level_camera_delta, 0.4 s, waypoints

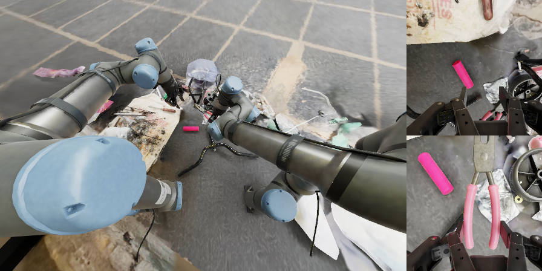R 52 638 393, -19 98 10, 60 4 80, 57. L -153 553 451, 23 97 -10, 42 -1 91, 53. Camera 747, -2 92 40, 100 2 0

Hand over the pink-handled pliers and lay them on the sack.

R411493516507470505459 L507507504498497499499
